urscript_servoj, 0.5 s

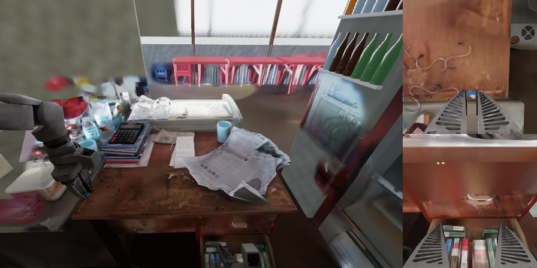R joints -107 2 -18 -131 -9 -24 -13, 328 -117 -135, 78 1 -62, 1 -100 0, 119. L joints -82 71 157 -96 -18 13 -62, 453 458 15, 0 0 -100, -100 0 0, 22. Base. Camera 44 25 551, 84 -1 -54, -1 -100 1
servoj([-1.8636, 0.0403, -0.3179, -2.2823, -0.1555, -0.4109, -0.2231]) # right
rq_move(2) # right
servoj([-1.4350, 1.2425, 2.7416, -1.6774, -0.3142, 0.2289, -1.0848]) # left
rq_move(208) # left
set_base([0.000, 0.000, 0.0000])

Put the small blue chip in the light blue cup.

servoj([-1.4639, 1.2473, 2.7464, -1.6813, -0.3123, 0.2289, -1.1112]) # left
rq_move(210) # left
set_base([0.000, 0.000, -0.0002])
